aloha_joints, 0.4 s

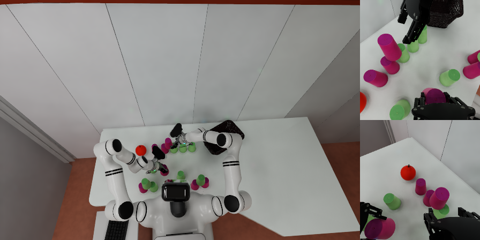R joints 103 79 -14 70 152 -20 155, 457 12 201, 29 42 -86, 82 -58 0, 61. L joints -100 -67 21 -116 -25 17 78, 306 91 158, 24 -30 -92, -77 -64 1, 45. Camera -153 -14 1431, 54 -2 -84, -6 -100 -2
[-1.738, -1.168, 0.366, -2.021, -0.440, 0.300, 1.357, 0.73, 1.792, 1.376, -0.240, 1.217, 2.660, -0.346, 2.698, 0.99]

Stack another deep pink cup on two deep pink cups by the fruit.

[-1.885, -1.073, 0.545, -1.876, -0.499, -0.012, 1.387, 0.58, 1.785, 1.182, -0.293, 1.565, 2.609, -0.183, 2.661, 1.00]
